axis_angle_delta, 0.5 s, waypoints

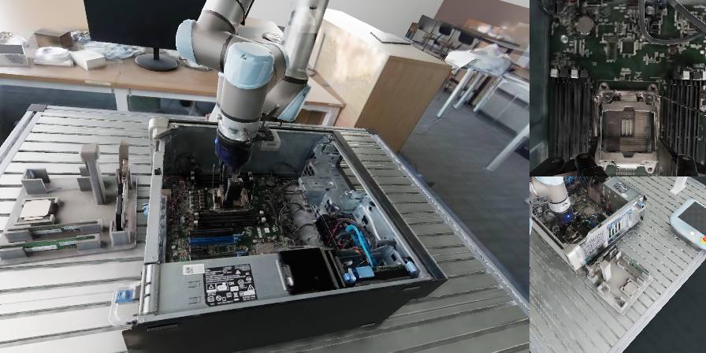R 335 -64 51, -1 0 -100, 100 0 -1, 60. Camera 774 -177 505, -70 31 -64, 22 95 22

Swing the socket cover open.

position: 0.0 1.2 2.3; rotation: -0.62 -0.77 -0.11 0.1; gripper: 4.5
